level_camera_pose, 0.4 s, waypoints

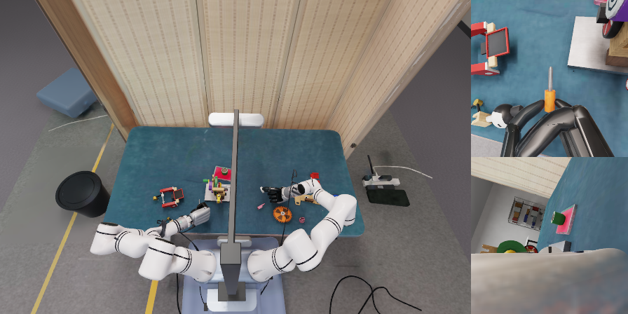R 165 1218 574, -82 8 57, 24 95 21, 33, tips -25 95 123, -43 122 147, -35 73 84, -48 74 69, -61 80 56. L -183 1232 467, -21 88 41, 98 17 14, 13, tips 24 94 110, 52 111 134, 44 73 82, 57 75 69, 70 80 55. Camera 1303, 1 84 54, 100 -1 0
R541805394418508557524595521033t500500500i500500500m500500500r500500500l500500500 L454808367479588541598517514013t500500500i500500500m500500500r500500500l500500500

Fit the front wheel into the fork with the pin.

R541805394418508557524595521000t500499501 L450805368471577557593536499000
